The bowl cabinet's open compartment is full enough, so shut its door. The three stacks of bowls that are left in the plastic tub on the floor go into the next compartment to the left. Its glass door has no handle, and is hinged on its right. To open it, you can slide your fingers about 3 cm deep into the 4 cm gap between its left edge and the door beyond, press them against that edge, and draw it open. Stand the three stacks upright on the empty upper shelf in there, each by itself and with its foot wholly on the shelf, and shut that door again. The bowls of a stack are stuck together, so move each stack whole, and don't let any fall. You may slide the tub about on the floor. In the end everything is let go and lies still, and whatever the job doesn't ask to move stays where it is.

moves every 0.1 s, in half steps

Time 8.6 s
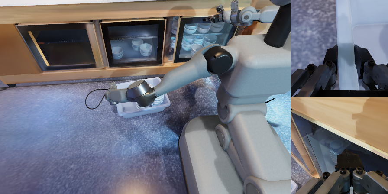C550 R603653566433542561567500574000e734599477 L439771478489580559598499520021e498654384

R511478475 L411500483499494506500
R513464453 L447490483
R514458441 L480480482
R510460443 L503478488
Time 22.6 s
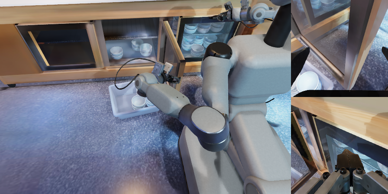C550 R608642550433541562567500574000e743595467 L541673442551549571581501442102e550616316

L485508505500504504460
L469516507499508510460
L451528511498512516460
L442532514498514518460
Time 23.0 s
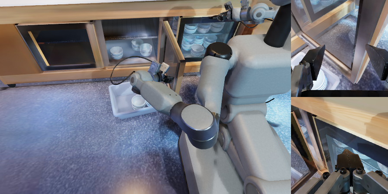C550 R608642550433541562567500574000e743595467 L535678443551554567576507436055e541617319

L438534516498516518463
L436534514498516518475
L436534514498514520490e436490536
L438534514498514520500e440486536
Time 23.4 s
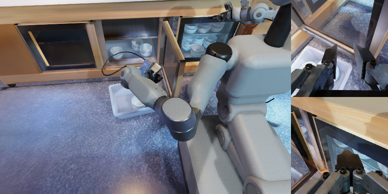C550 R608642550433541562567500574000e743595467 L523684446551562560567516427024e528618326

L442540512496516520500
L442542512498516520500
L446544513498516522500
L450546513498518522500
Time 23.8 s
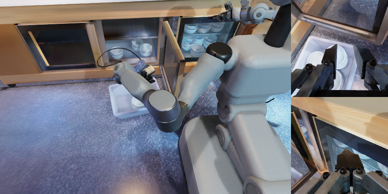C550 R608642550433541562567500574000e743595467 L512693449548571552554524419024e517618334

L454548515498520524500e454492542
L454552513498518524500e458492542
L461554510496520524500
L461558508495522526500
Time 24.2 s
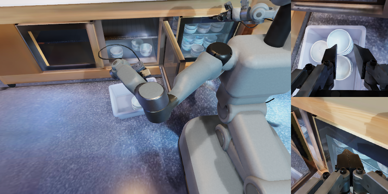C550 R608642550433541562567500574000e743595467 L503704451541580544536530412024e509617342

L465556513497522526500
L465558511495522526500
L465556511495522526500
L467556513497522526500
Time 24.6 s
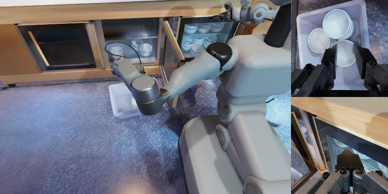C550 R608642550433541562567500574000e743595467 L495716454531588536514533407024e502617350

L467558513497522526500
L467558511495522526500
L469556511496522524500
L469556509498520524500
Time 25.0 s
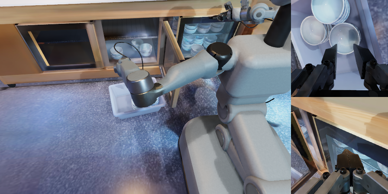C550 R608642550433541562567500574000e743595467 L488727456518594530493531405024e497617358

L471560505498518522500
L476562504496518520500
L478564500496514518500
L480564496497512514500
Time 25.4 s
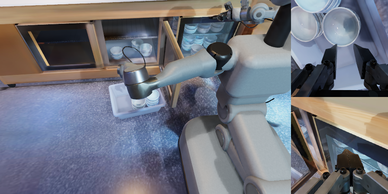C550 R608642550433541562567500574000e743595467 L483739458508596527477528407024e494616366

L491542491497506508500
L495536489
L499538490500502502500
L497540486
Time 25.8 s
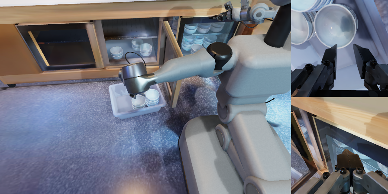C550 R608642550433541562567500574000e743595467 L482747457506596527475527407024e492616371

L497530488
L497524492
L499522492
L499518492
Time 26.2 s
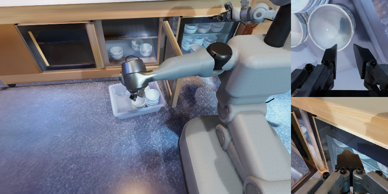C550 R608642550433541562567500574000e743595467 L482751456506596526474527407024e490615375

L499516492
L498516496
L501516494
L501516494
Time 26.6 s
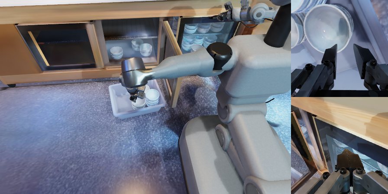C550 R608642550433541562567500574000e743595467 L482754455506596526474527407024e490615377

L501510494
L498504496
hold
hold
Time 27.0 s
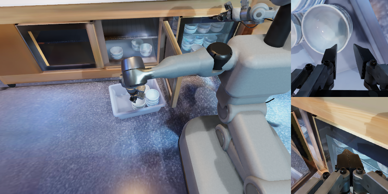C550 R608642550433541562567500574000e743595467 L482755455506596526474527407024e489615379

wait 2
L502514500
L506528503
L508542501
L506550497
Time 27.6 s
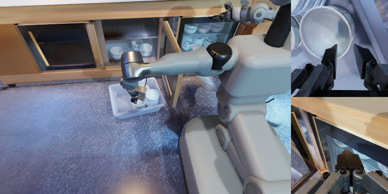C550 R608642550433541562567500574000e743595467 L484761456506596527475528407024e488614386

L503534492
L499530492
L498530500
L500530500
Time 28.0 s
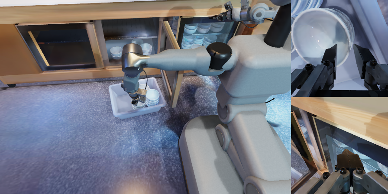C550 R608642550433541562567500574000e743595467 L484767457506596527474527407024e487614398

L497524494
L498520496
L498518498e502500544
L498516500e503498547
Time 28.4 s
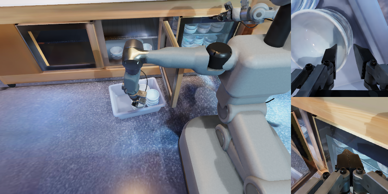C550 R608642550433541562567500574000e743595467 L485771456506596526475527407024e487614406

L496514500
L496514500
L498512498
L498506498
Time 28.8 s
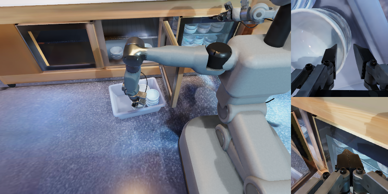C550 R608642550433541562567500574000e743595467 L484774456506596526474526407024e487615411

Le503498514
Le501498512
hold
hold
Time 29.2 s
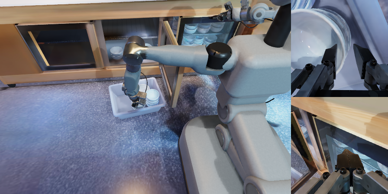C550 R608642550433541562567500574000e743595467 L484774456506596526474526407024e488615413

hold
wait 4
L500500500500500500475
L500500500500500500475
L500502500498500500485
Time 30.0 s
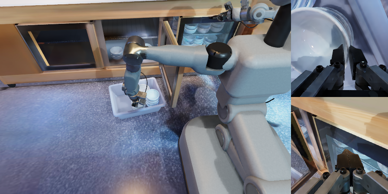C550 R608642550433541562567500574000e743595467 L484774457506596526474527407008e488615413

L500502500498500500493
L500500500500502502493
L500500498500502502493
L490484497
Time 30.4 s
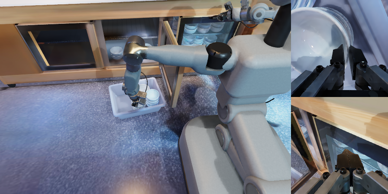C550 R608642550433541562567500574000e743595467 L484773456505597525473525407008e488615409

L481468494
L480434502
L489408513
L503388530508496497493
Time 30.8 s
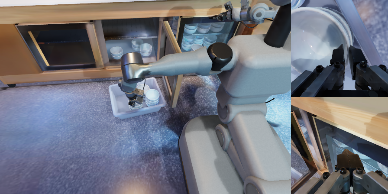C550 R608642550433541562567500574000e743595467 L479762449504598520473520406008e489617382

L509370547512496497493
L503358551512500499493
L499366532508500499493
L494376538510496499493
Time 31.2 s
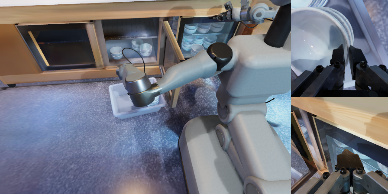C550 R608642550433541562567500574000e743595467 L480737454506597523476524406008e496623361

L489378553514494501493
L481396570518492502493
L478414582520488502493
L474434578518488502493
